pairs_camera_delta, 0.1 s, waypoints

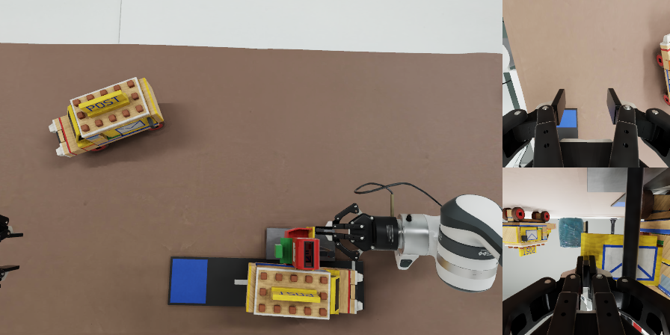R 162 146 754, -97 0 23, -3 99 -15, 9. L -413 145 562, -2 15 99, 2 -99 15, 52. Camera 878, 2 -15 -99

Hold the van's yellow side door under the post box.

R: position x=+2 y=+2 z=-1 rotation rx=+0.2 ry=+0.1 rz=+0.2 grip=-9 | L: position x=+0 y=+0 z=+0 rotation rx=+0.0 ry=+0.1 rz=+0.0 grip=-1
